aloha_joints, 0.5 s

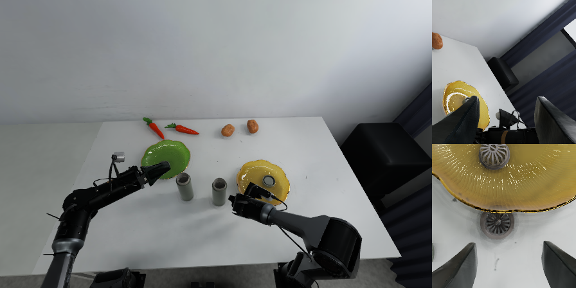R joints 49 87 -47 -31 54 101, 236 -165 75, 35 -22 -91, -55 -84 0, 55. L joints 9 58 -49 -90 66 47, 252 120 368, 52 -85 -7, -54 -39 74, 46. Camera -69 -17 854, 64 -3 -77, -5 -100 0
[0.160, 1.013, -0.856, -1.573, 1.151, 0.812, 0.46, 0.854, 1.511, -0.813, -0.542, 0.939, 1.760, 0.56]

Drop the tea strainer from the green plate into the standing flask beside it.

[0.160, 1.013, -0.856, -1.573, 1.151, 0.812, 0.48, 0.822, 1.627, -0.782, -0.632, 0.808, 1.837, 0.56]
